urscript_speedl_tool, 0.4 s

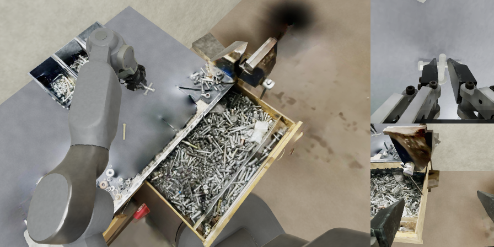R 565 486 346, -70 57 43, 53 1 85, 88. L -159 689 391, 9 97 22, 33 -23 91, 15. Camera 713, 0 94 33, 100 0 0

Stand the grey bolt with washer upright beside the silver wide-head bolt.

speedl(in_tool([0.000, 0.000, 0.000, 0.00, 0.00, 0.00]), a=5) # right
rq_move(0) # right
speedl(in_tool([0.001, 0.003, 0.008, 0.01, 0.00, 0.01]), a=5) # left
rq_move(252) # left
